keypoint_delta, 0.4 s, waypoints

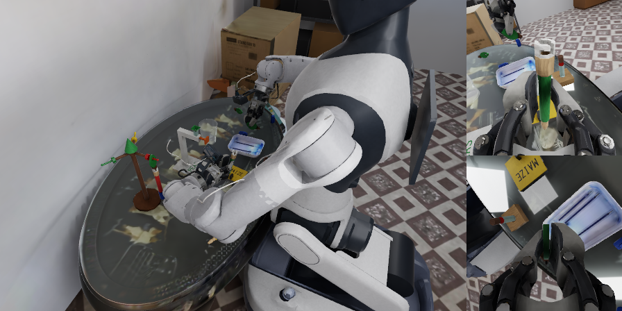R 75 788 1024, -32 82 -47, -44 31 84, 6. L -10 777 786, 70 1 71, 70 17 -69, 14. Camera 958, 0 69 72, 100 0 0

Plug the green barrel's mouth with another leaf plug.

R492482476497478475495474461 L507475502506501488530503472
